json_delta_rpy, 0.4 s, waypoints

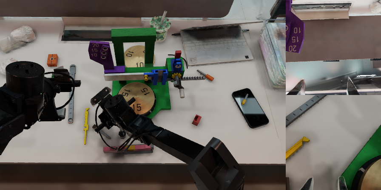R 372 154 73, 52 54 -66, 75 -65 6, 27. L 338 257 357, 85 13 -51, -15 99 1, 44. Camera 17 -5 862, 48 4 -88, 11 -99 1

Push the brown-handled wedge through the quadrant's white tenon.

{"right": {"position": {"x": -50.2, "y": -4.1, "z": -13.1}, "rotation": {"roll": -15.4, "pitch": 15.0, "yaw": 3.8}, "grip": 0.30}, "left": {"position": {"x": -2.1, "y": 2.1, "z": 3.1}, "rotation": {"roll": 0.1, "pitch": 0.2, "yaw": -0.3}, "grip": 0.49}}
